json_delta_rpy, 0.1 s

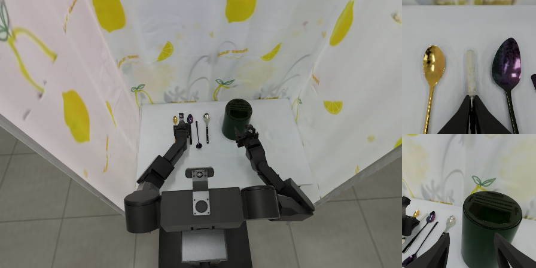R 427 -214 251, 95 26 -17, 26 -97 1, 50. L 600 87 14, 75 0 -66, 0 -100 0, 6. Camera -198 -1 1287, 50 -1 -87, -5 -100 -2

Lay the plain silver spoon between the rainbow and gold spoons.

{"right": {"position": {"x": 0.3, "y": 0.6, "z": 0.1}, "rotation": {"roll": 0.1, "pitch": -0.1, "yaw": -0.1}, "grip": 0.51}, "left": {"position": {"x": 0.2, "y": 0.6, "z": -0.5}, "grip": 0.22}}
